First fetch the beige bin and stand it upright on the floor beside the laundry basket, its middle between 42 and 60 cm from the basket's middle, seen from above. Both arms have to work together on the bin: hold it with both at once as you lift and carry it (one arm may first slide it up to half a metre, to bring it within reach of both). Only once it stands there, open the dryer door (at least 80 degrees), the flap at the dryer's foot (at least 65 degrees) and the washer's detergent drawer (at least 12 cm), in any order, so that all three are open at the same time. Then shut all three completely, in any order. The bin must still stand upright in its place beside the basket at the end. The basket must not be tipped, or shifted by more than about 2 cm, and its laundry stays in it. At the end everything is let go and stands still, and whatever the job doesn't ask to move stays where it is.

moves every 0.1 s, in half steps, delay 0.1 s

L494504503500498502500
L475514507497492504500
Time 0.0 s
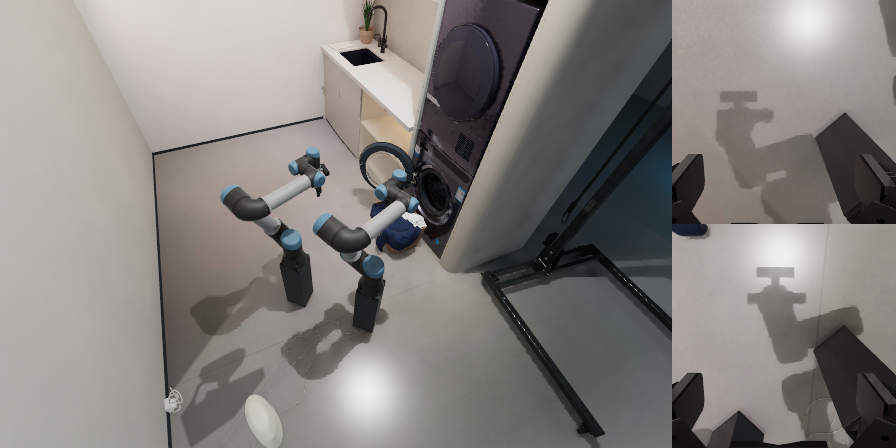C548 R585836567498600498545499411085 L472833615500600500543500409085

L445532513493486509500
L413552515490476513500
L387566512486470518500
L361578503482464520500
L339586488478460521500
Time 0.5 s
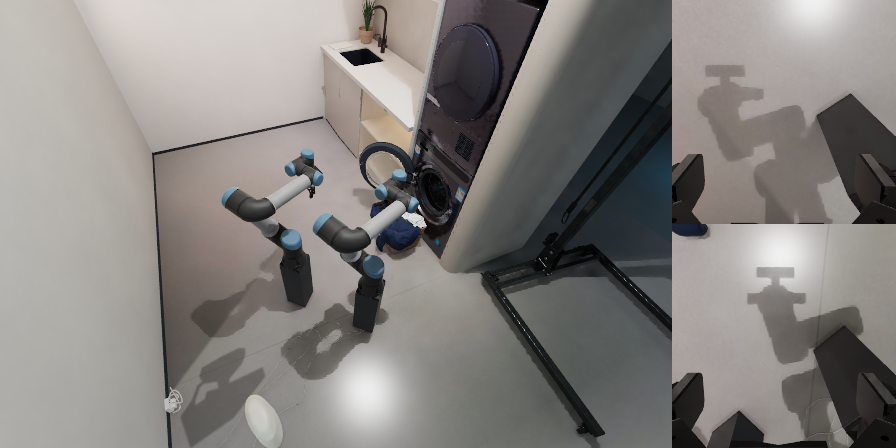C548 R585836567498600498545499411085 L455842618492599493557498418085

L327590467474456521500
L320590444470452522500
L319590418466450518500
L328588392464450515500
L341582368461450511500
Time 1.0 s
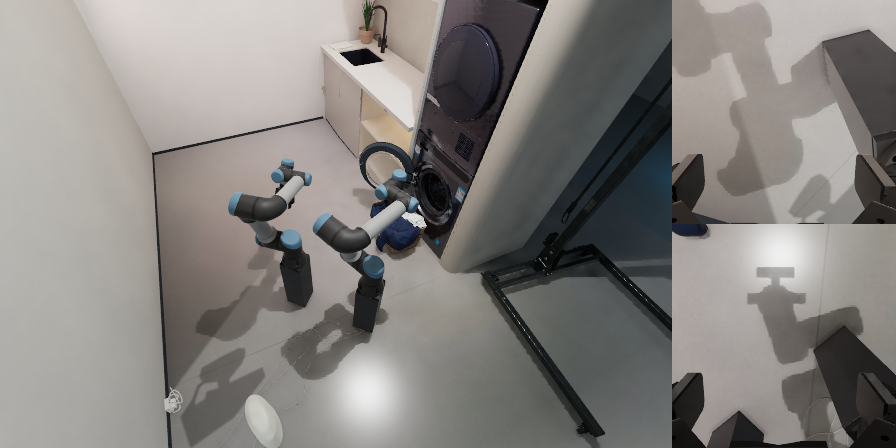C548 R585836567498600498545499411085 L416861607485593467583494444085

L363576350461450509500
L385566339462452505500
L413558335464456500500
L438550338467458496500
L461542348471462495500
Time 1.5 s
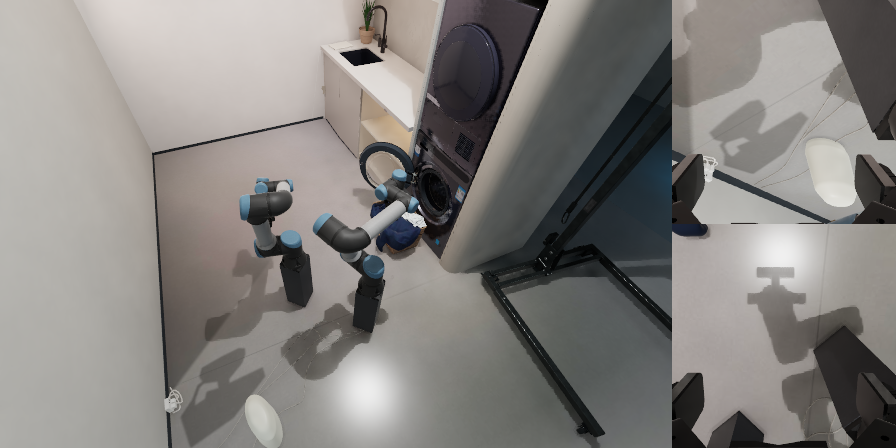C548 R585836567498600498545499411085 L388876574499579439598488482085

L477532364475468493500
L490524386479474493500
L499518413483480494500
L503512445490488497500
L503506473494496499500
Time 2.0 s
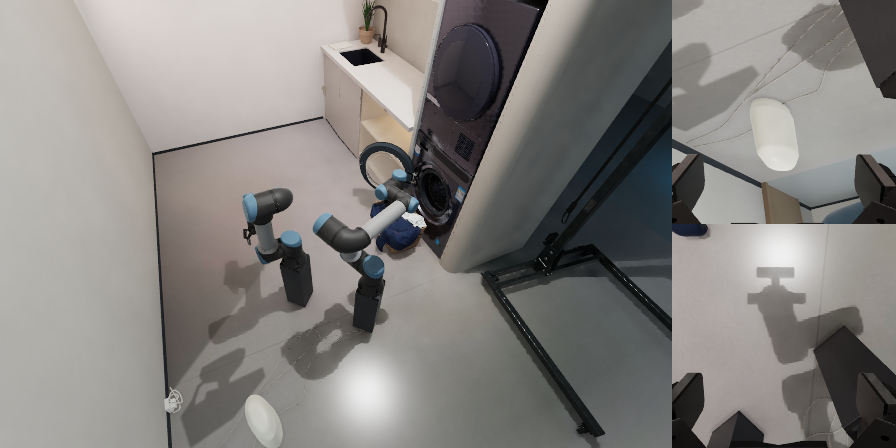C548 R585836567498600498545499411085 L384882549517568429598483507085

L503502490
L503502494
L503502494
L503502494
L503502494
L501500496
hold
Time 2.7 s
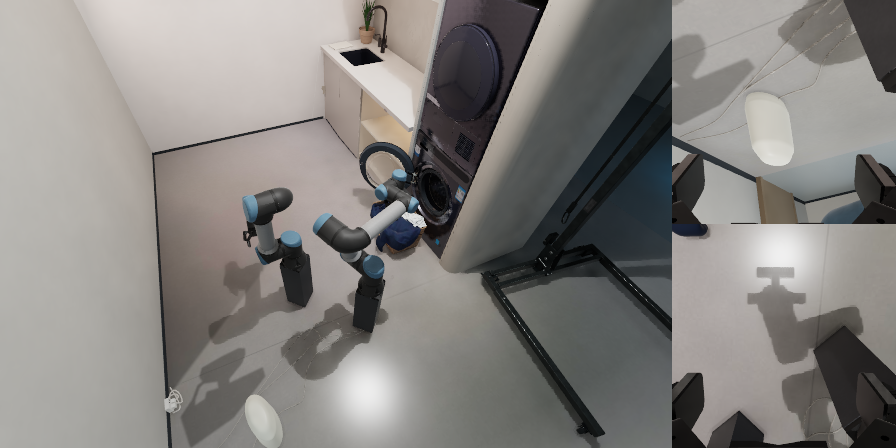C548 R585836567498600498545499411085 L384883546518567428598482508085

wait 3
L494502499
L479506493500494504500
L456512483501488508500
L430518468501482512500
L408524453500480516500
L391528431498476520500
L383532404497472523500
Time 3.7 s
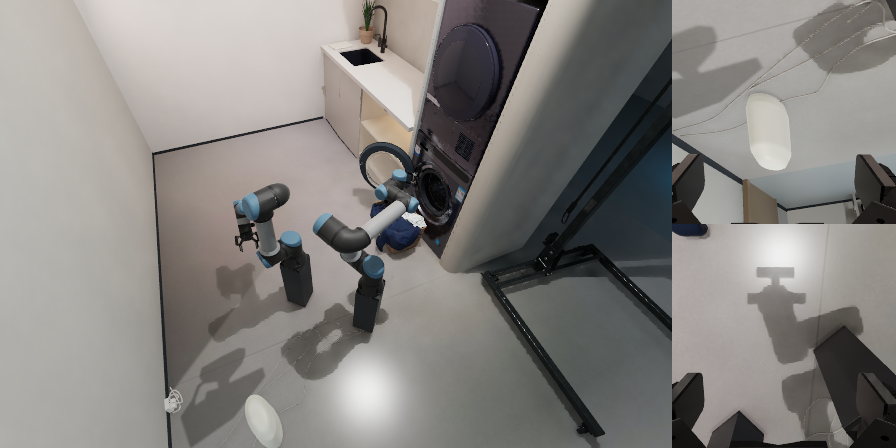C548 R585836567498600498545499411085 L370887539520568430598491519085

L382534374493468525500
L388534346491466525500
L401534321487464524500
L421534302485464522500
L446534289480464521500
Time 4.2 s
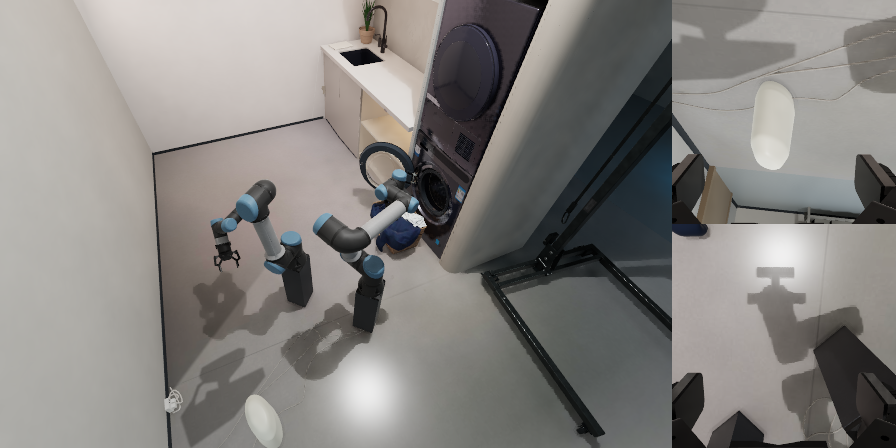C548 R585836567498600498545499411085 L346895506525567431589511544085

L472532288480466519500
L495528297480468515500
L514524317481472512500
L523520346485476508500
L526514382489482505500
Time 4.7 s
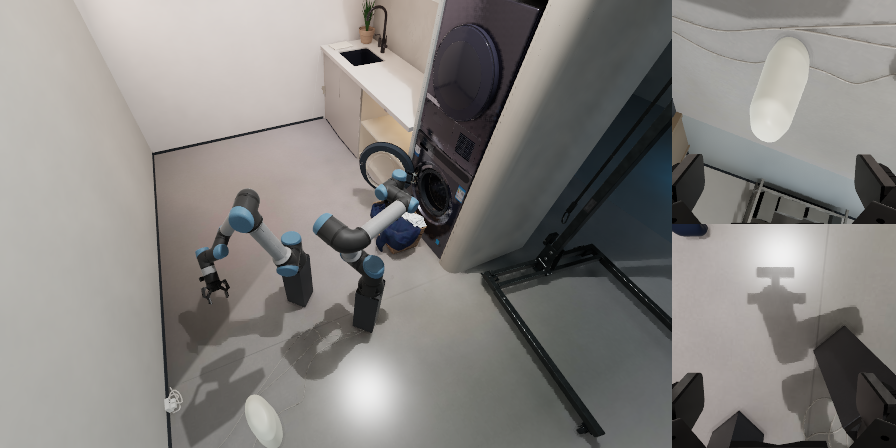C548 R585836567498600498545499411085 L343901460535560428573530561085

L517508427492488503500
L506504467496494502500
L497502492
L496500499
hold
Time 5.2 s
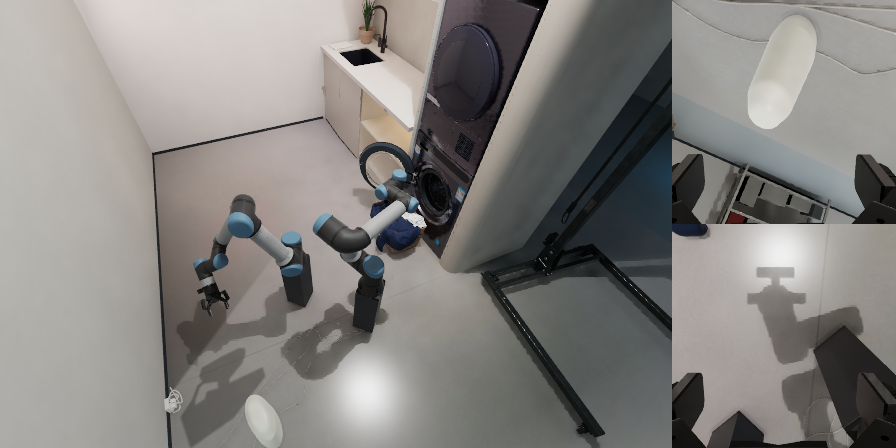C548 R585836567498600498545499411085 L346903448539558428568535565085

hold
L496500500
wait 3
L499506494502498502500
L496518480505488507500
L493538457512474517500
L489556431517460526500
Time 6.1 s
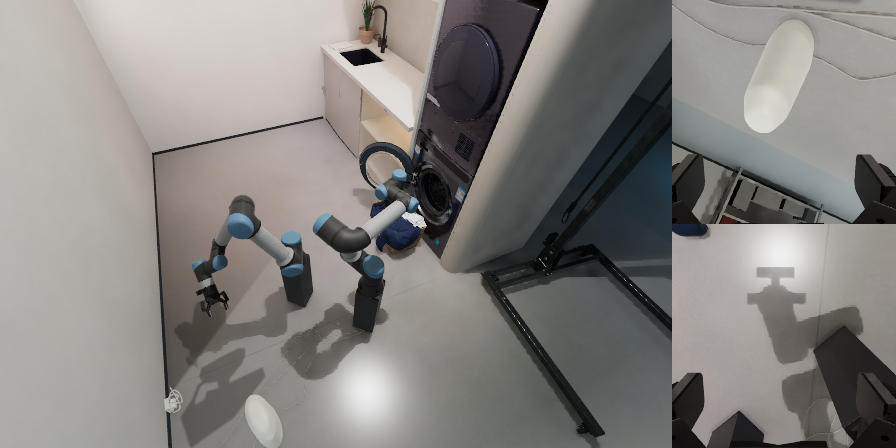C548 R585836567498600498545499411085 L345905445541560432564535569085

L490574404523450536500
L489586376523442543500
L491596346525436553500
L500598317523434560500
L514596289520434566500
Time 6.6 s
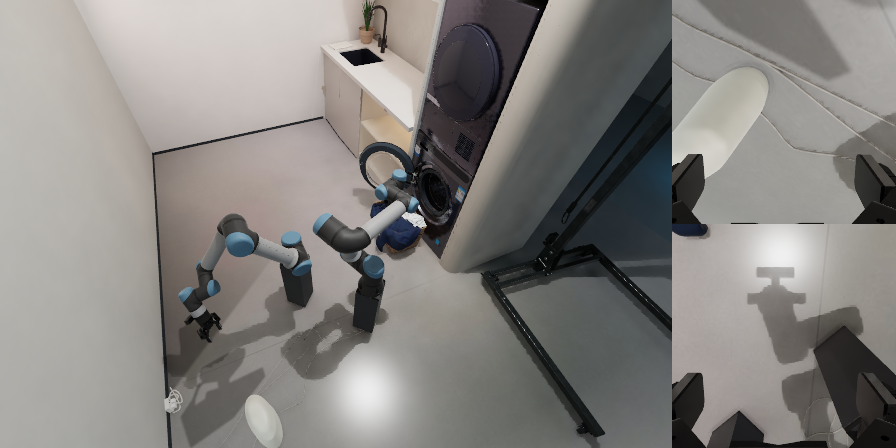C548 R585836567498600498545499411085 L343923419539584463516534593085

L538590266515436569500
L566580250509438569500
L600566246502442568500
L631552252496448567500
L655538273491454562500
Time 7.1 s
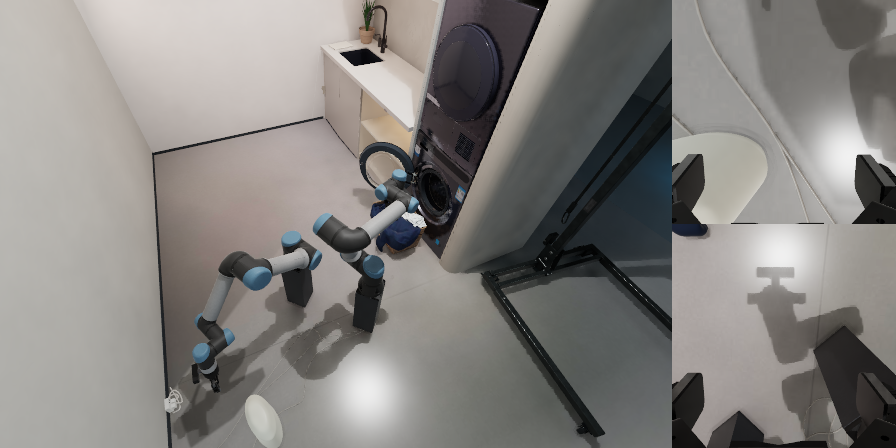C548 R585836567498600498545499411085 L356941363500598481455517588085

L667526302487462556500
L667516336486468546500
L654510374486476536500
L624506412489482526500
L578504450492490517500
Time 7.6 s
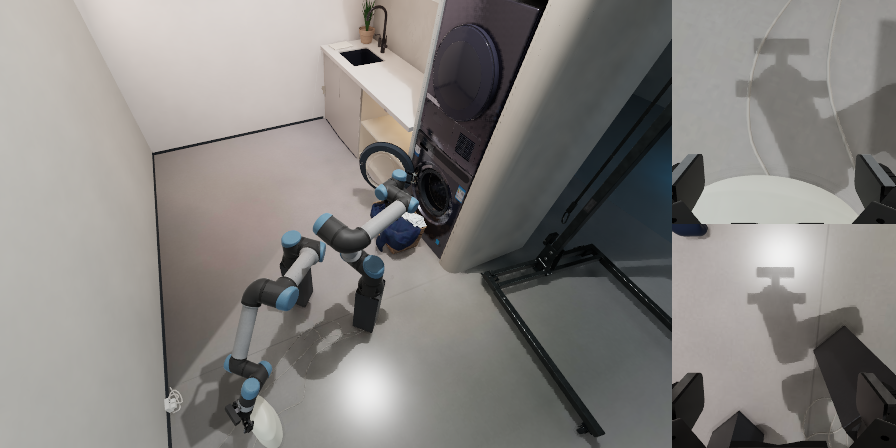C548 R585836567498600498545499411085 L389946325470590468431503572085

L534502480497496506500
L510502497
hold
hold
hold
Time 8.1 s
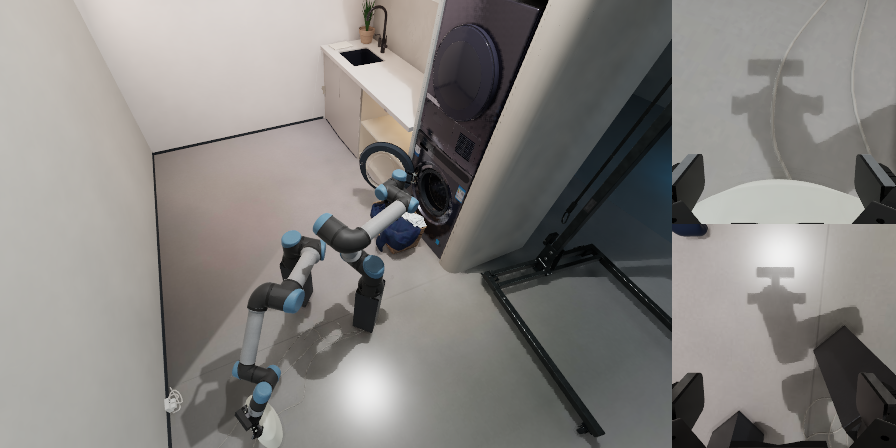C548 R585836567498600498545499411085 L398946319466587464428500569085

L500512500
L500524500
L500532500
L500534500
L500534500
L500534500
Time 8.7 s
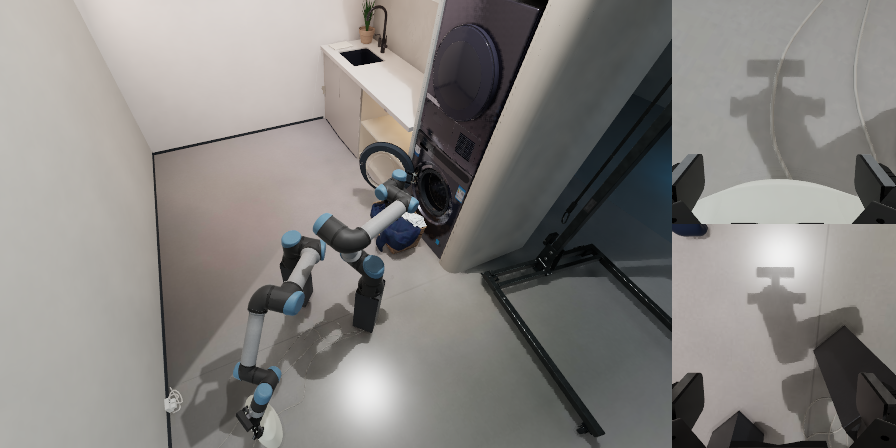C548 R585836567498600498545499411085 L398951319466587464428500569085

L500534500
L500526500
L501526506
L503526510
L503522510
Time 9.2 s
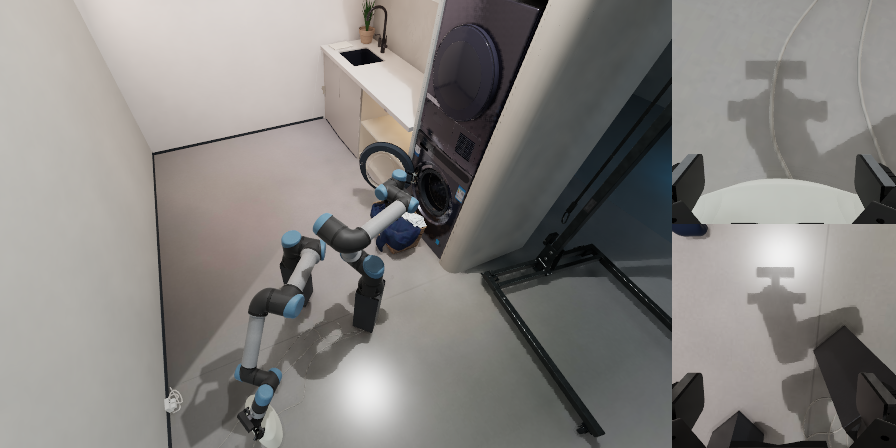C548 R585836567498600498545499411085 L398957319466587464428500569085

L503516512
L506512515
L508510517
L508504517
L508498515500498500500
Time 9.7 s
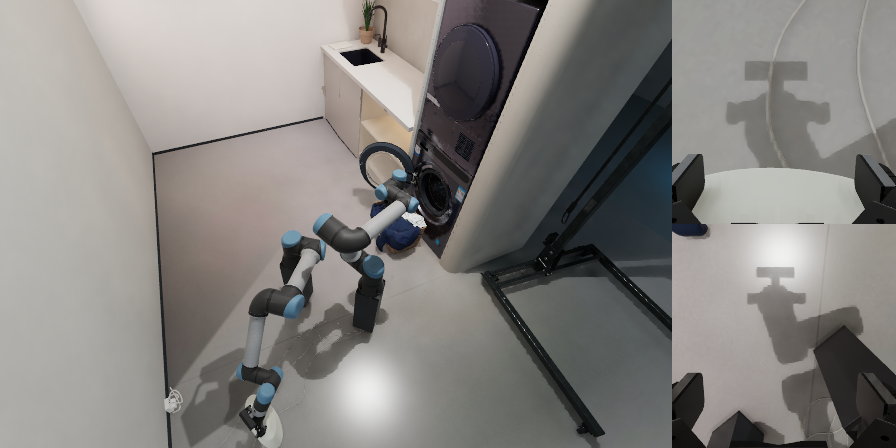C548 R585836567498600498545499411085 L399961322466587464428500569085

L510498517
L513498521500496500500
L513498525500496500500
L516500528500494500500
L516500530
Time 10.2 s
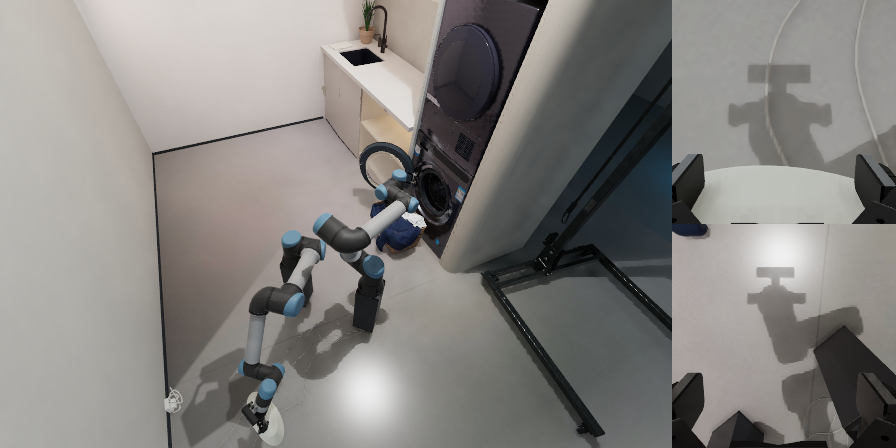C548 R585836567498600498545499411085 L401960326466587463426500568085

L516500532500494500500
L513500527
L513500527502494500500
L514500529
L516500532502494500500
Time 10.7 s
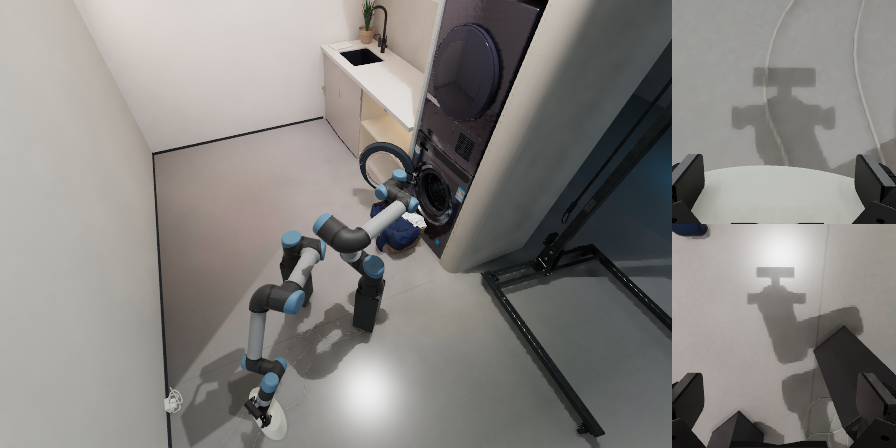C548 R585836567498600498545499411085 L404960332468586462424500565085

L511500525
L505494505
L499486490
L496438486
L497394488
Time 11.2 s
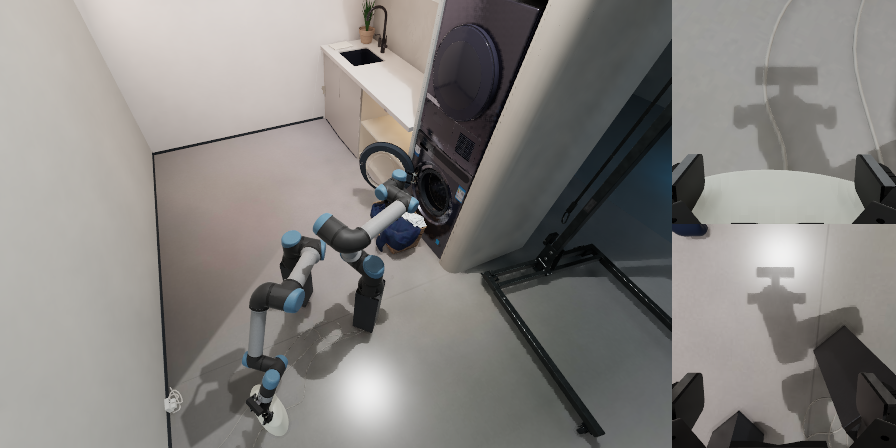C548 R585836567498600498545499411085 L405960334468587462423500563085

L497362488
L497364488
L497414494
L498462498
hold
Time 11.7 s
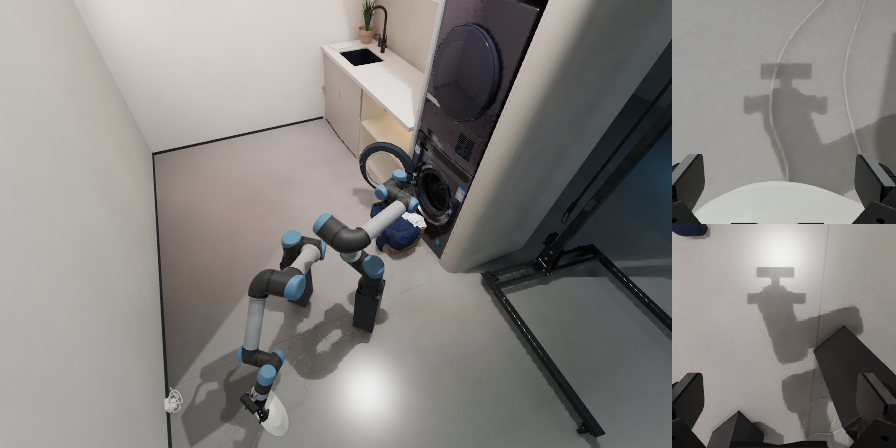C548 R585836567498600498545499411085 L405935332468587461423500563085

hold
L498500502
L495504507504494500500
L490510513506488501500
L484516520510480501500
L481520527512474501500
L478522533514468498500
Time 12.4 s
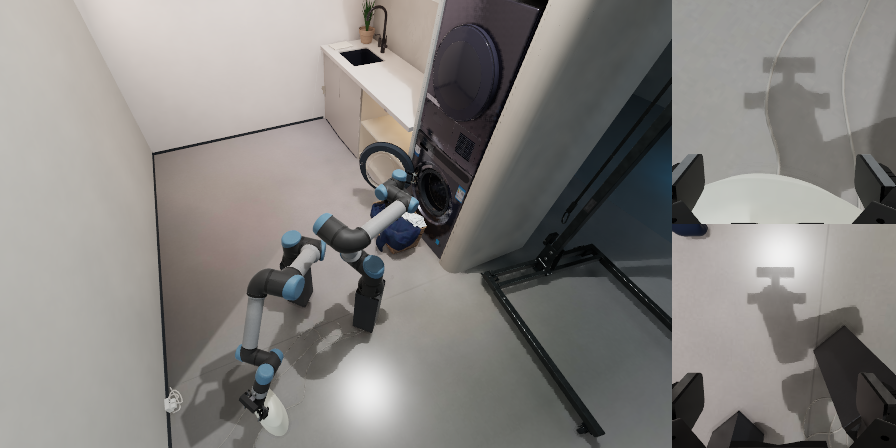C548 R585836567498600498545499411085 L403937334472588463417497556085

L477526539516464498500
L473528544516460498500
L474528548516456498500
L474528552514454496500
L476526553512452497500
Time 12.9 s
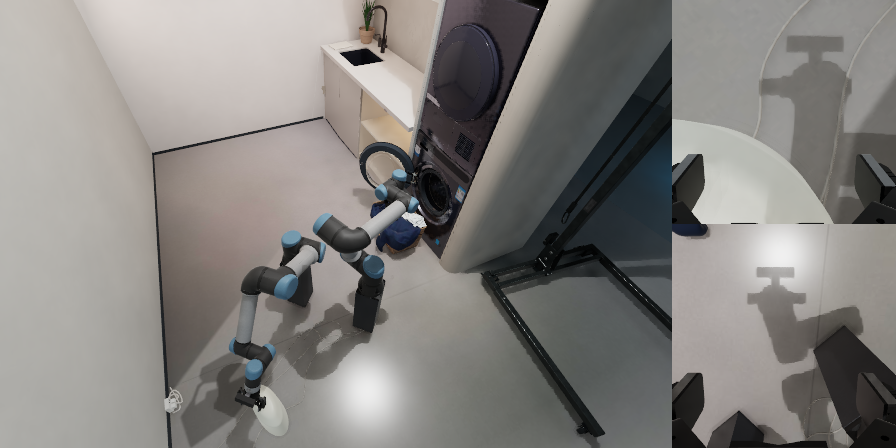C548 R585836567498600498545499411085 L398944344484593467404493527085

L477526555509450495500
L479524557507448495500
L481522557505448493500
L485518556503448494500
L487514554499450492500
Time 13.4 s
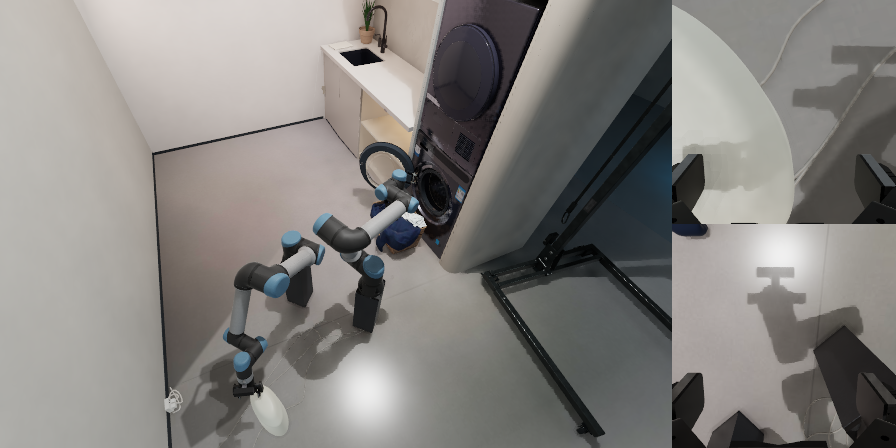C548 R585836567498600498545499411085 L394950357501596470401497486085

L490510554497454492500
L490508550495456493500
L491506545493460495500
L493504541491464495500
L496500537491468495500
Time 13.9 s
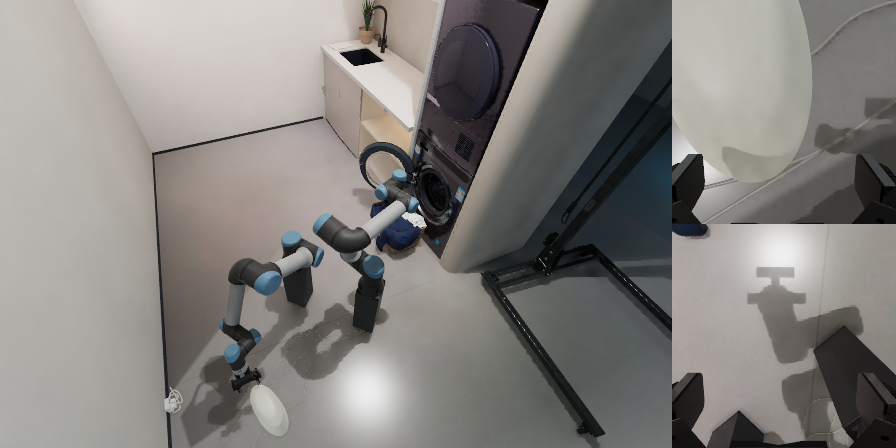C548 R585836567498600498545499411085 L392953368517594471412501452085

L496498531491472495500
L497498525492478497500
L498498518494486497500
L497498510496492499500
L497496504
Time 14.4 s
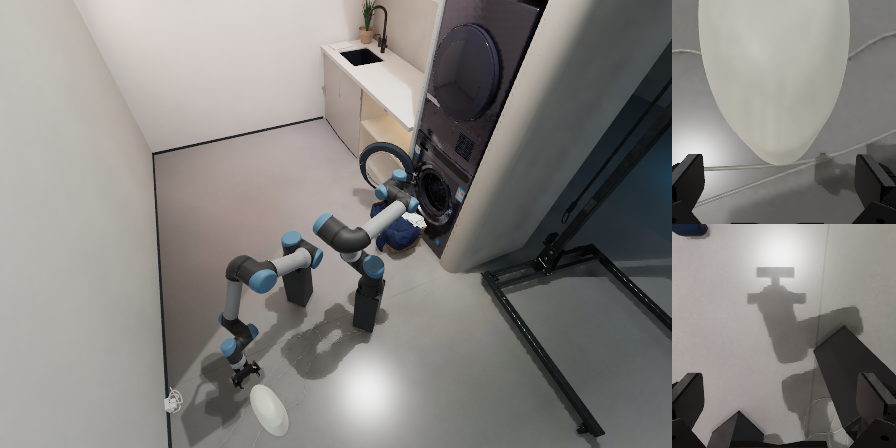C548 R585836567498600498545499411085 L392954374526592469423500437085

hold
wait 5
R498500500
R488502501498496500500
R476502503496490500500
R462504503494482501500
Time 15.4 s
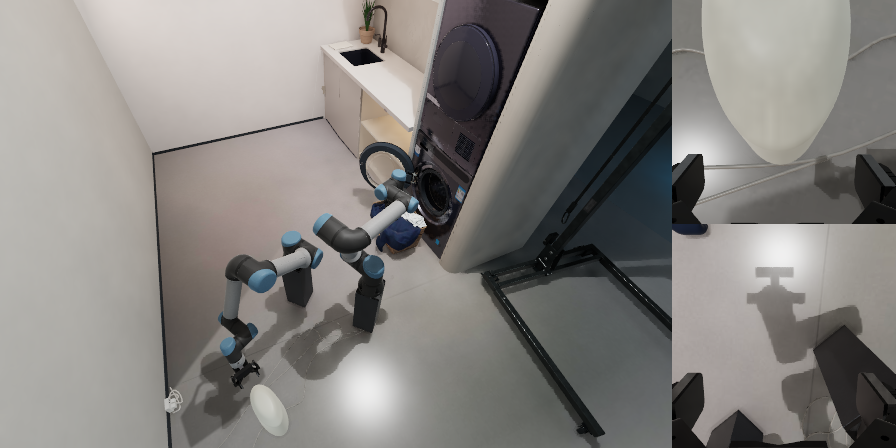C548 R584836567498600498545499411085 L391953374526591469423500436085

R450506504492478501500
R438506504490472499500
R426508501488468499500
R417506496486462498500
R410508491484458498500
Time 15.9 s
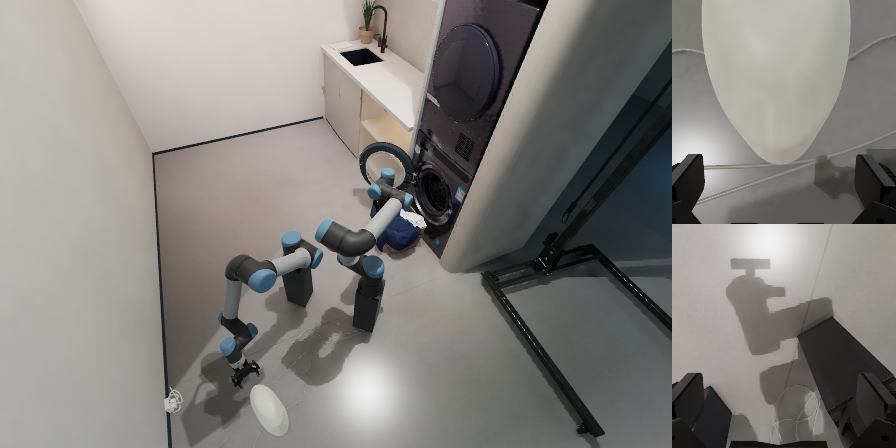C548 R570838568499599489563492423085 L391953374526591469423500436085

R406506485483452496500
R401506480483450494500
R398504472483446492500
R397504462481442492500
R398504454481438490500
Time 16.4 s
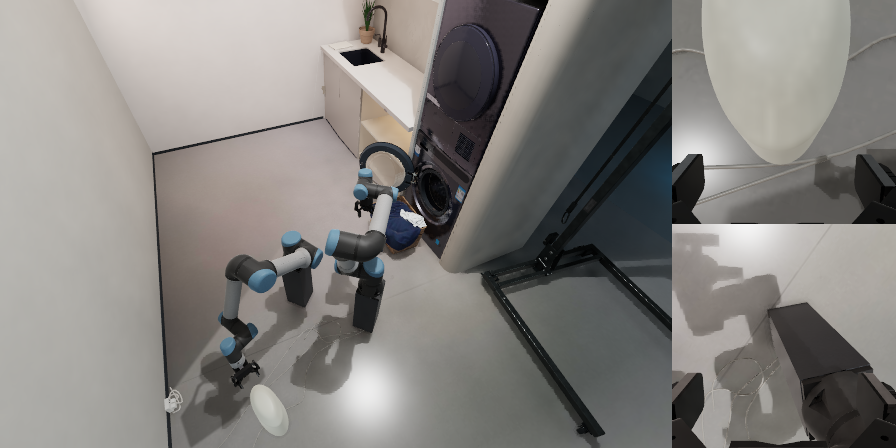C548 R547840563510597477587480455085 L391953374526591469423500436085

R401502446480436488500
R406500439482436486500
R411498432484434484500
R417496428486430482500
R422494423486428482500
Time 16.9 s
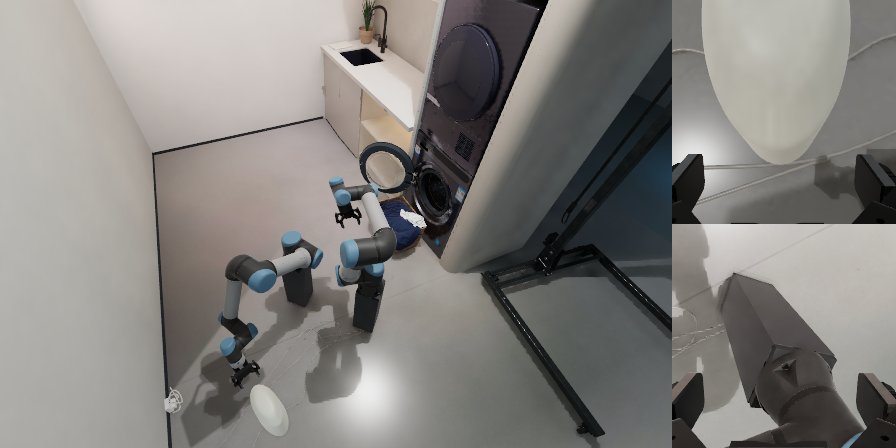C548 R525841548533590474594467507085 L391953374526591469423500436085

R430492420487428479500
R437492417489428479500
R445490416491426477500
R451488415491426477500
R457486417495428476500
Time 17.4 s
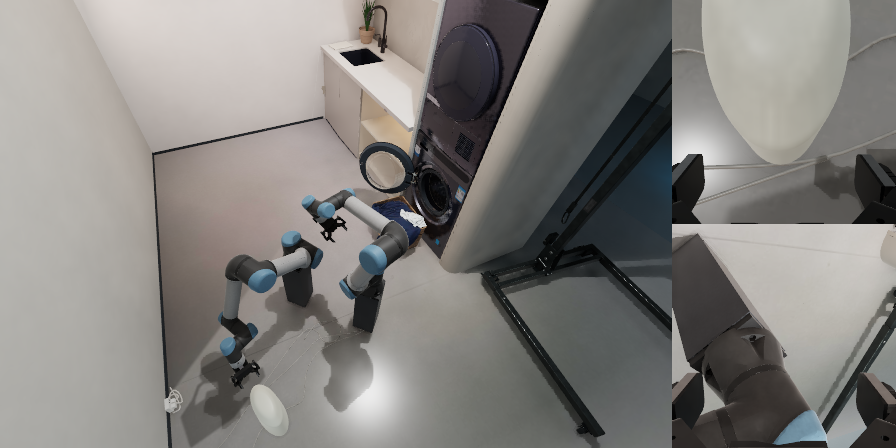C548 R510839529559581493567456560085 L391953374526591469423500436085

R464486418497428478500
R470486419499430478500
R474484421501430478500
R479484424504434479500
R481484428504436479500
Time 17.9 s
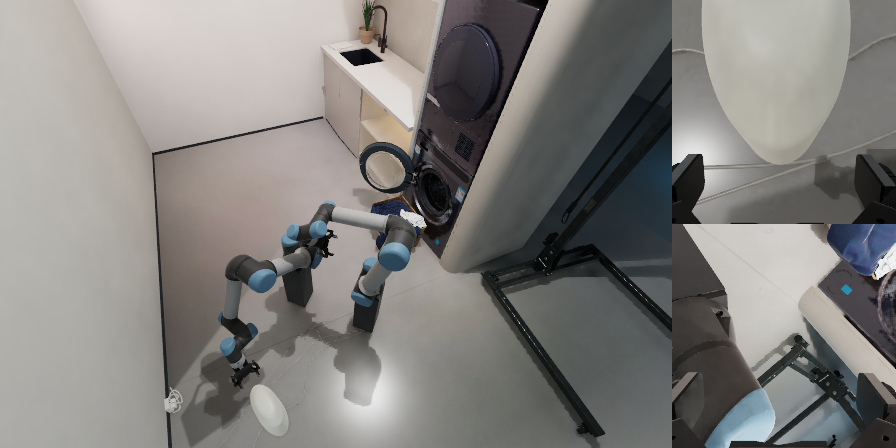C548 R503836510567569529516449585085 L391953374526591469423500436085

R485484431504438481500
R488484435506442483500
R492484438506446485500
R493486442506450485500
R495486446506454487500
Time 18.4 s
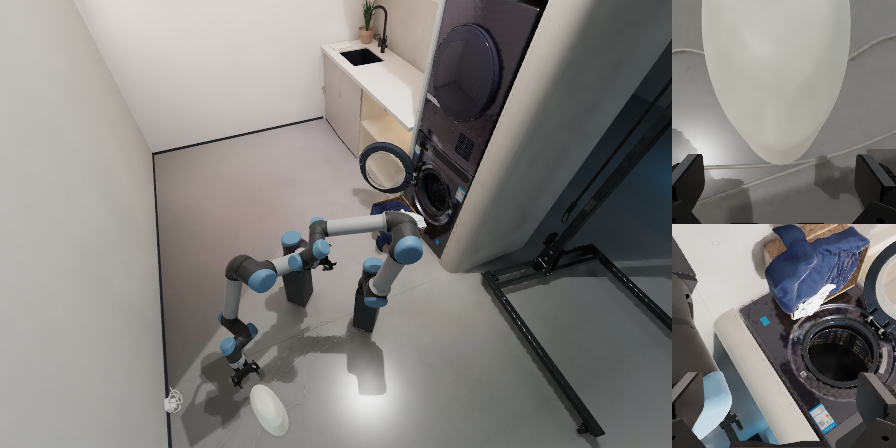C548 R501833495555558560469447579085 L391953374526591469423500436085

R496488452507458489500
R499490458507464491500
R498492464505470493500
R498492470503476496500
R497494478502482498500
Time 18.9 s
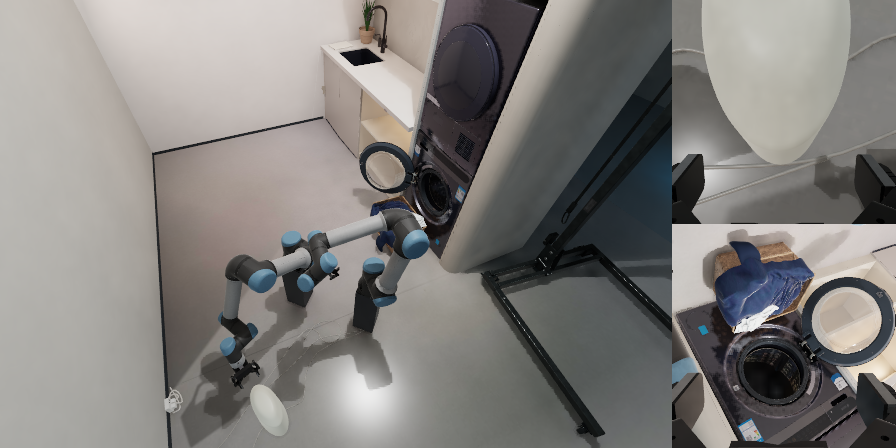C548 R501831485538551577443447563085 L391953374526591469423500436085

R499496488502488498500
R497498494
R500498498
hold
hold
